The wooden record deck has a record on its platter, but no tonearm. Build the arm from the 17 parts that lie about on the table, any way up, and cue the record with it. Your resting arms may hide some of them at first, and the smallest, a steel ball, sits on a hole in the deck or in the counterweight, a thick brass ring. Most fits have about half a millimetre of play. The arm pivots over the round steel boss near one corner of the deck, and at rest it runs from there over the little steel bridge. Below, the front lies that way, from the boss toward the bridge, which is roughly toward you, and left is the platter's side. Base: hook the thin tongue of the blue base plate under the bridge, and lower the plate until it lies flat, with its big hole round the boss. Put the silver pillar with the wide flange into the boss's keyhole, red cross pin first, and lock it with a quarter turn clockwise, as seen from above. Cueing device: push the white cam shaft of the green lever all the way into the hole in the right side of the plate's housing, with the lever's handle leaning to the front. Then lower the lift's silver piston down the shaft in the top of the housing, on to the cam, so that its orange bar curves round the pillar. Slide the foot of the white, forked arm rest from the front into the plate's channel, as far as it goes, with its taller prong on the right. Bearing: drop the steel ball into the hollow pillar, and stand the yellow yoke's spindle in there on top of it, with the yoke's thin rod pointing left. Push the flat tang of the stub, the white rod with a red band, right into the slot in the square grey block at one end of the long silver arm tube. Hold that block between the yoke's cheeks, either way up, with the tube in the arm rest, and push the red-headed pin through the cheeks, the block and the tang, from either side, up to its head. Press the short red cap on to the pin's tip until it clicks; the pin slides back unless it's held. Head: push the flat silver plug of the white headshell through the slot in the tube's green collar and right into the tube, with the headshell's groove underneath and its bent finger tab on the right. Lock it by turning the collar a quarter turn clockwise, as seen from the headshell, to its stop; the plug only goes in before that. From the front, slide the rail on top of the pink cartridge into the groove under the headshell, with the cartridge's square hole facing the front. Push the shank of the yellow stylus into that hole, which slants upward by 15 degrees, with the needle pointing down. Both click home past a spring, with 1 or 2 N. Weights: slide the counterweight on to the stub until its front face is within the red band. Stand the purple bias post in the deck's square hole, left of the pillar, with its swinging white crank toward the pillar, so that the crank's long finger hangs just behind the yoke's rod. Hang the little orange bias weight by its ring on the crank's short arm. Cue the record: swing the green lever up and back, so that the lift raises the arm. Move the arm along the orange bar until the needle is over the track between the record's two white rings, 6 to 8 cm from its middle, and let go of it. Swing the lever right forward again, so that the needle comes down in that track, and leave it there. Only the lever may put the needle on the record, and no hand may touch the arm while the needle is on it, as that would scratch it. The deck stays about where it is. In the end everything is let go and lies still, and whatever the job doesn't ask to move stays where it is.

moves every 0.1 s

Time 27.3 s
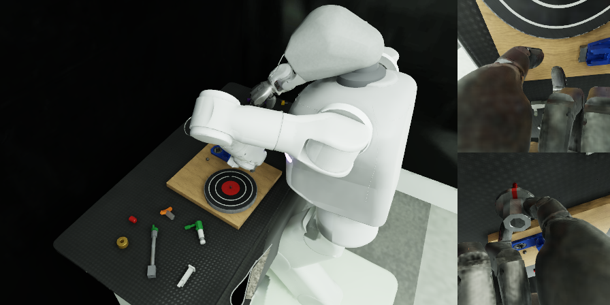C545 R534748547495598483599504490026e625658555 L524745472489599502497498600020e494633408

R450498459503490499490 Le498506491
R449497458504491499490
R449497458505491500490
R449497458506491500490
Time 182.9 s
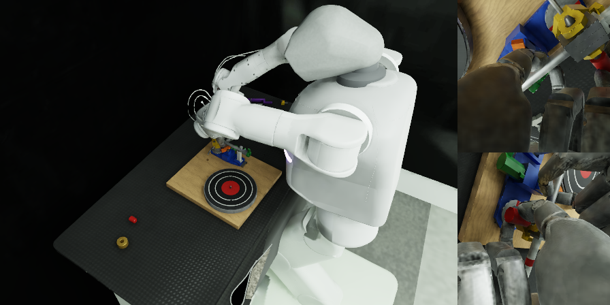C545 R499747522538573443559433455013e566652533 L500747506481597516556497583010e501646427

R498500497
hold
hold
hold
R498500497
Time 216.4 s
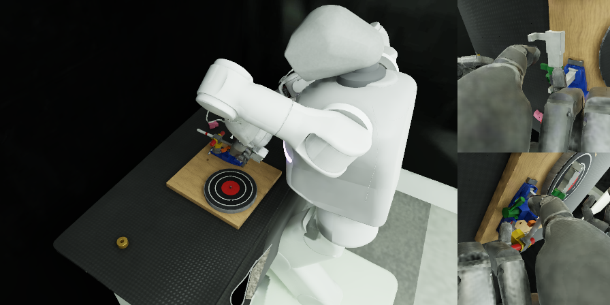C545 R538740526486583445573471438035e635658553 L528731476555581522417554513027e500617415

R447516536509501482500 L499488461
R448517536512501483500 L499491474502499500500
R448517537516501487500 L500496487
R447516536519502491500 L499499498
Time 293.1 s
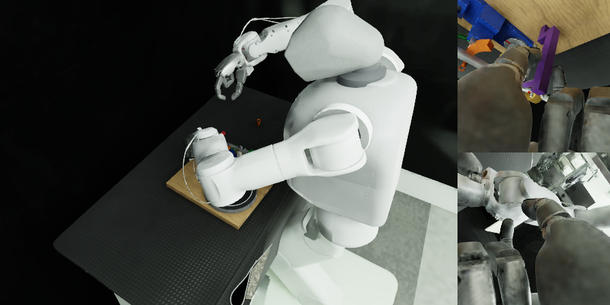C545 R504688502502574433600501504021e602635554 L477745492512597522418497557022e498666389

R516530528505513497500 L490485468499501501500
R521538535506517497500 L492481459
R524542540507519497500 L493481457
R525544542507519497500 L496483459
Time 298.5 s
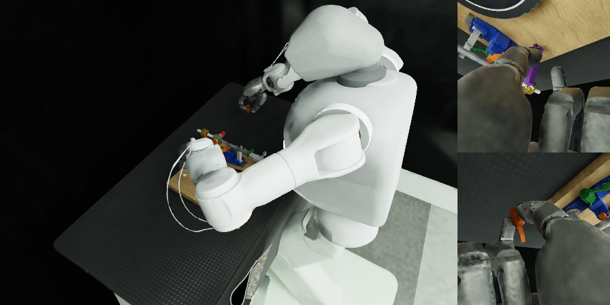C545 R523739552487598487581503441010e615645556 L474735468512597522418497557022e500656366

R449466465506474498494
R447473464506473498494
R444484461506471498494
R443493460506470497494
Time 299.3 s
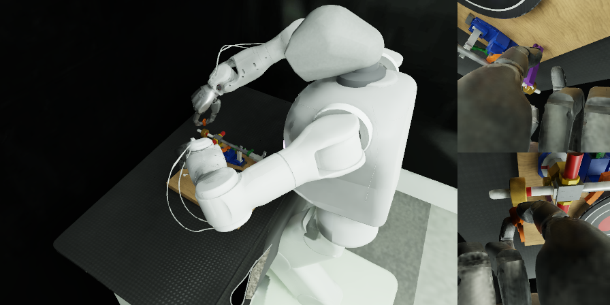C545 R476737522500600500598500521010e567649534 L474735468512597522418497557022e500656366

R466533470503481498494
R478530475502487498494
R498518481501493499494
R513507481499497499494
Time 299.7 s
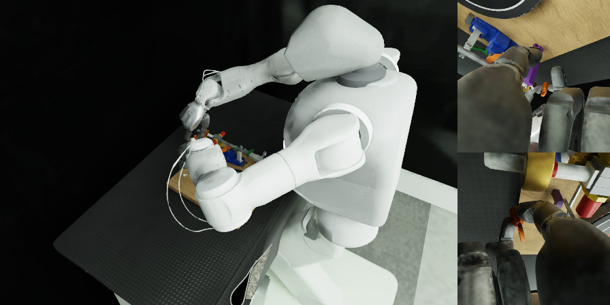C545 R470747512501600503593498537010e557663518 L474735468512597522418497557022e500656366

R507498498
R502498501
hold
hold
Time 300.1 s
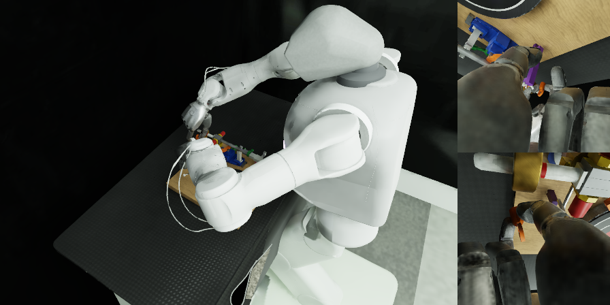C545 R472747512501600503593498537010e558660521 L474735468512597522418497557022e500656366

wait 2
R504500497500498499494
R508500493500496499494
R508499494
R506499497
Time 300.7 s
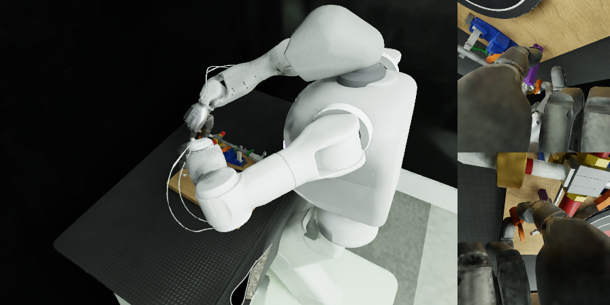C545 R474747510502600503592497540010e559657523 L474735468512597522418497557022e500656366

R505499498
R504500497
R504501497
R504502498
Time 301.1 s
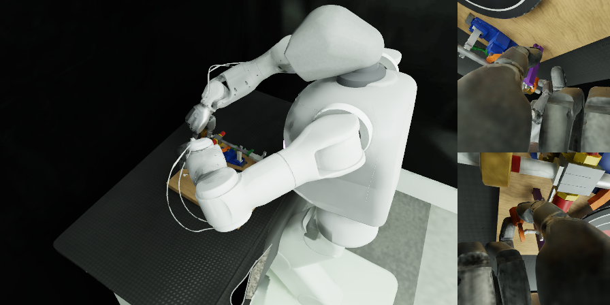C545 R476747508502600503592497540010e560656525 L474735468512597522418497557022e500656366

R504501498
R504501497
R503502498
R502503499
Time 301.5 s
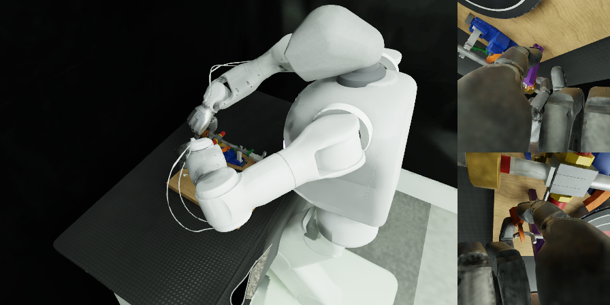C545 R478748508502600503592497540010e560655526 L474735468512597522418497557022e500656366

R501502500
Re502505502
hold
hold
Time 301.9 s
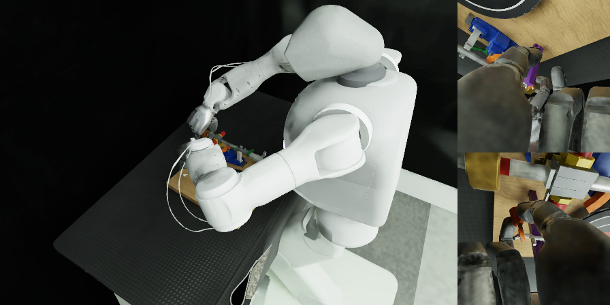C545 R478748508502600503592497540010e561656527 L474735468512597522418497557022e500656366

hold
hold
hold
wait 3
R500500500500500500520
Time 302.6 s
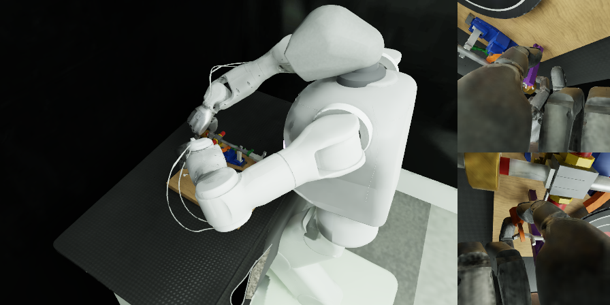C545 R478748508502600503592497540011e561656527 L474735468512597522418497557022e500656366

R500500500500500500520
R500500500500500500511
hold
hold
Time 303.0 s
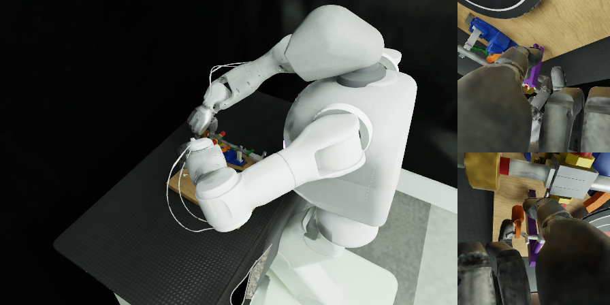C545 R478748508502600503592497540024e561656527 L474735468512597522418497557022e500656366

hold
hold
hold
hold
R500493500
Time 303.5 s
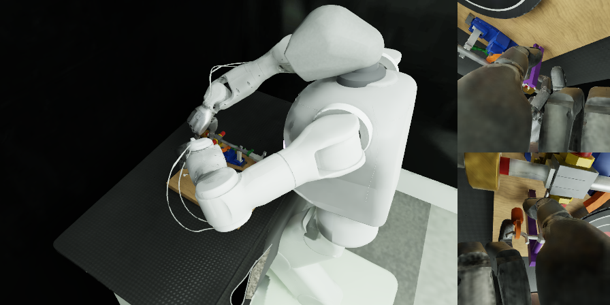C545 R478748508502600503592497540024e561656527 L474735468512597522418497557022e500656366

R500486499
R498482500
R499481501
R499489501
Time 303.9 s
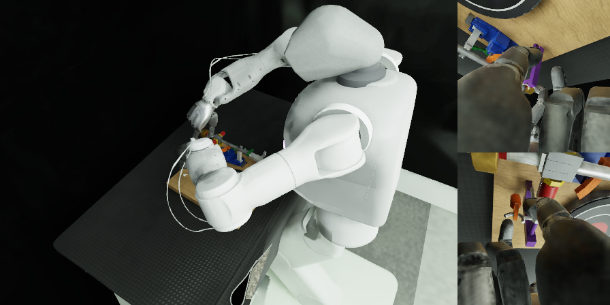C545 R478741507502600503591497540024e562651529 L474735468512597522418497557022e500656366

R499497501
hold
hold
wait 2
R505494500495506499525
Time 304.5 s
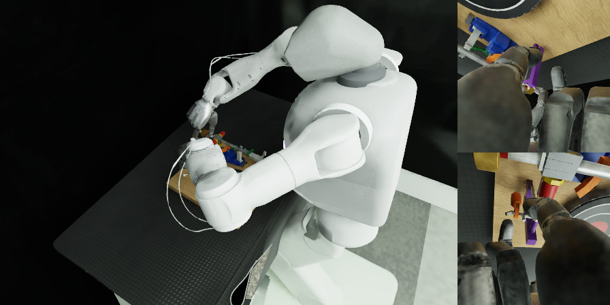C545 R479740507502600501592497539030e563651530 L474735468512597522418497557022e500656366

R511488500490511498525
R518486503484518496511
R522486503479524495500
R526489505477527494500
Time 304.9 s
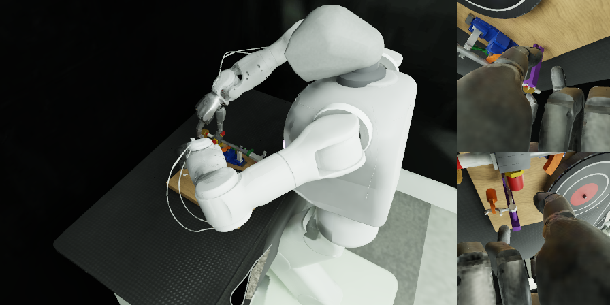C545 R487734507505596473599498510047e574650541 L474735468512597522418497557022e500656366

R528490505476528494500
R528494505476529494500
R528496504476529494500
R528499503476529493500
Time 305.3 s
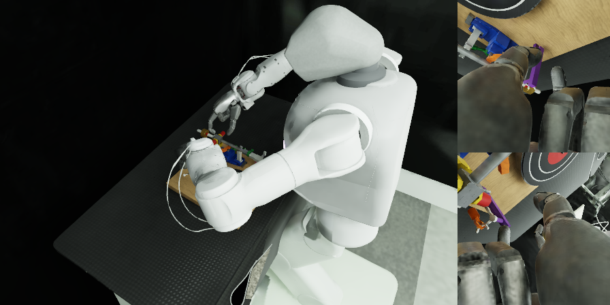C545 R499731507494579439594485470047e593654551 L474735468512597522418497557022e500656366

R528502505475529493500
R529506504475529494500
R528508503476529494500
R528512503476529493500
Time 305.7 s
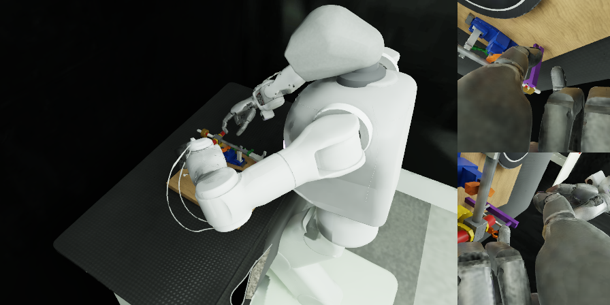C545 R511734507468554422571459443047e610661554 L474735468512597522418497557022e500656366

R528514503475528493500
R529518502475528494500
R529520502476529494500
R530525502476529493500
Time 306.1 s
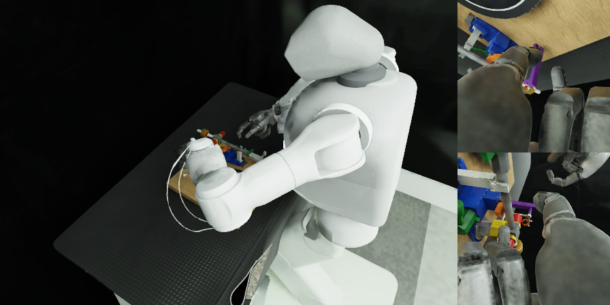C545 R522741508437528427539431440047e623668553 L474735468512597522418497557022e500656366

R529527502476528493500
R526528501478525494500
R524528500480523495500
R511521496488514496500
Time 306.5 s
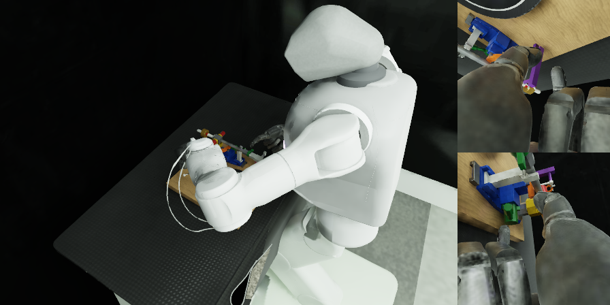C545 R532752508416514447514412455047e628675550 L474735468512597522418497557022e500656366

R498513493495506498500
R495504496
R499502498
hold
